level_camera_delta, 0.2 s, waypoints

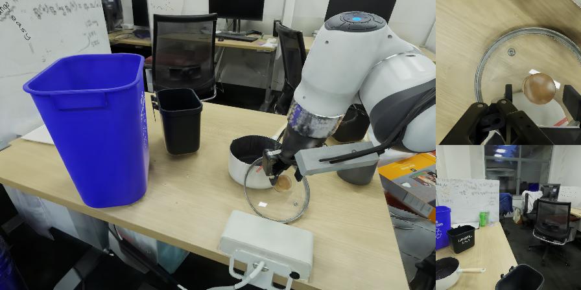R 162 366 449, -6 97 24, -97 0 -23, 60. Camera 465, 1 53 85, 100 -2 0

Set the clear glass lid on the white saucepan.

R497516505500500500501
